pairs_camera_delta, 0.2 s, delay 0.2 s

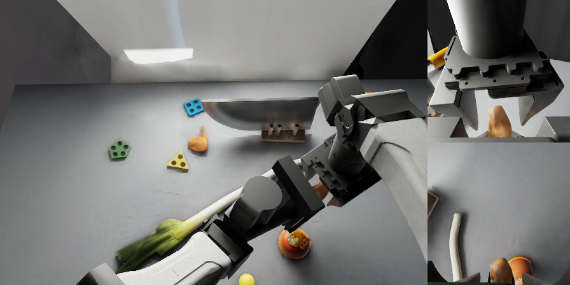R 202 90 654, 18 41 90, 52 73 -44, 58. L 187 107 668, 85 -28 45, 47 78 -41, 28. Camera 736, 0 -49 -87

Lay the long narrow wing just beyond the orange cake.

R: position x=+8 y=-1 z=+10 rotation rx=+2.0 ry=+0.4 rz=+0.5 grip=-1 | L: grip=-28
